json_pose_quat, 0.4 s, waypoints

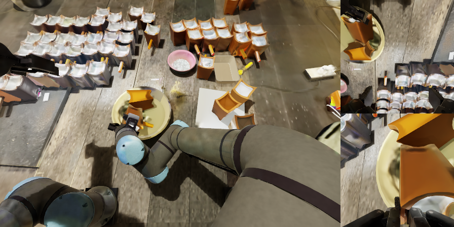R 327 223 94, 53 36 -77, -14 -86 -50, 11. L 371 369 422, 46 0 -89, -2 100 -1, 88. Camera 78 4 770, 42 0 -91, 0 -100 0
{"right": {"position": [0.327, 0.223, 0.094], "rotation": [0.229, -0.930, 0.139, -0.251], "gripper": 0.011}, "left": {"position": [0.371, 0.369, 0.422], "rotation": [0.236, -0.009, 0.972, -0.004], "gripper": 0.088}}

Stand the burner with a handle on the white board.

{"right": {"position": [0.309, 0.219, 0.176], "rotation": [0.229, -0.930, 0.144, -0.248], "gripper": 0.000}}
